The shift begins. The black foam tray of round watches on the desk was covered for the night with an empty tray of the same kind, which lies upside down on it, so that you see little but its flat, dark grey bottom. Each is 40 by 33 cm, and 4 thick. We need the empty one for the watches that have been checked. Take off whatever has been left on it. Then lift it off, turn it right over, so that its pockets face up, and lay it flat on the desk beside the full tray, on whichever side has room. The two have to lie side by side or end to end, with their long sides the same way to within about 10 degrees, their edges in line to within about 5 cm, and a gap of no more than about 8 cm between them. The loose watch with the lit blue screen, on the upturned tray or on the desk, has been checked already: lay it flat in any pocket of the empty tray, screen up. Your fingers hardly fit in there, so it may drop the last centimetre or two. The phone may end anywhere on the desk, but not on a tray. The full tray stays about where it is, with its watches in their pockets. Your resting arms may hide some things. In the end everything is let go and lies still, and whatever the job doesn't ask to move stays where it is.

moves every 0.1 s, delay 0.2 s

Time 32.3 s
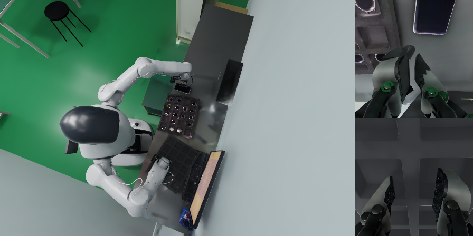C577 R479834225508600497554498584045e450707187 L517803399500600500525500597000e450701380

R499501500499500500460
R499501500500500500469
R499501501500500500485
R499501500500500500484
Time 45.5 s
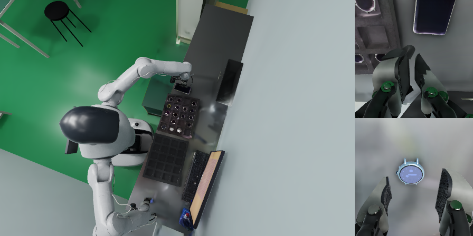C577 R439832148493600501500499600053e421695162 L517803399500600500525500597000e450701380

R507500500500498497508
R508500500500499497500
R507500501500499498500
R507500501500499498500
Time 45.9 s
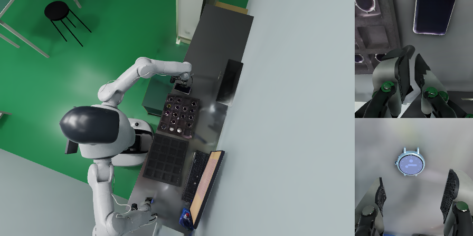C577 R443832148498600500498500600066e420694162 L517803399500600500525500597000e450701380

R505500500
R502500499
R502500499
R502500499
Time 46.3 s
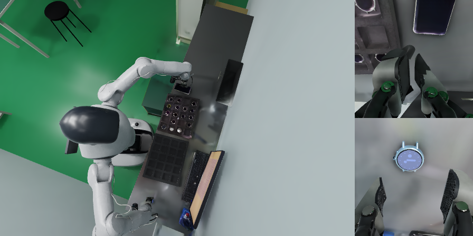C577 R445832148500600500497500600066e420695162 L517803399500600500525500597000e450701380

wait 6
R500509499500503499500
R501517497500505499500
R499517498501505500500
R499514499500504501500
R499512500500503501500
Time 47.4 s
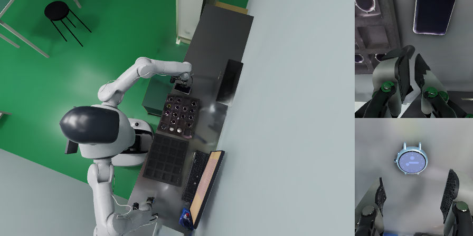C577 R446835147501600500500500600066e420697161 L517803399500600500525500597000e450701380

R499511500501502500500
R498509499500502500500
R499507500
R500505501
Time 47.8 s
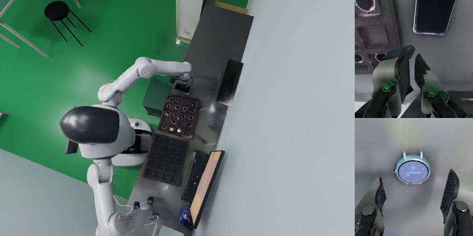C577 R446840147501600500504500600066e420702159 L517803399500600500525500597000e450701380

R500505500
R499506500
R499506500
R499504500
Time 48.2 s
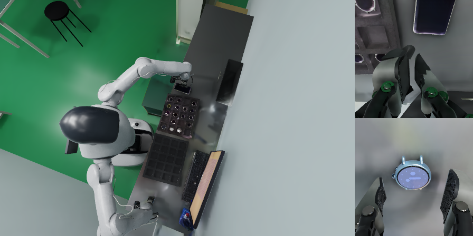C577 R446842147501600500505500600066e421704158 L517803399500600500525500597000e450701380

R500502500
hold
R500500500500501500468
R499500499500501500468
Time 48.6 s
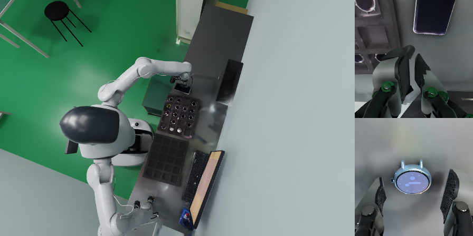C577 R446844147501600500505500600066e421706158 L517803399500600500525500597000e450701380

R500500500500501500479
R499500501501500500495
R499500501501500500495
R499500500500500500495
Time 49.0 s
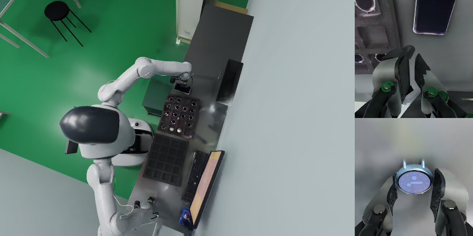C577 R446844147501600500506500600039e421706158 L517803399500600500525500597000e450701380

R499500500500500500505
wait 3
R500497500500500500490
R500494500
R501487500
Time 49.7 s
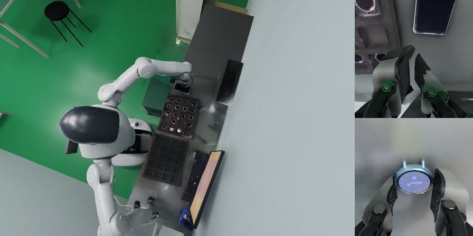C577 R445843147501600501506499600039e420705158 L517803399500600500525500597000e450701380

R502481500
R503475499
R503472499
R503482499
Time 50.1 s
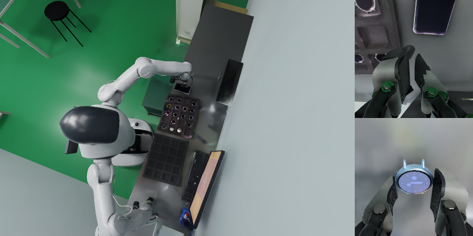C577 R445838147501600501506499600039e420701159 L517803399500600500525500597000e450701380

R503493499
hold
hold
hold
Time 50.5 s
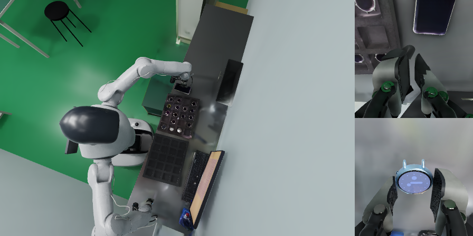C577 R445833147501600501506499600039e419696161 L517803399500600500525500597000e450701380

hold
R503496514500502500490
R506493529500503500490
R507494523
R507494523500501500490
R507493528499503500490
R509491538501502500490
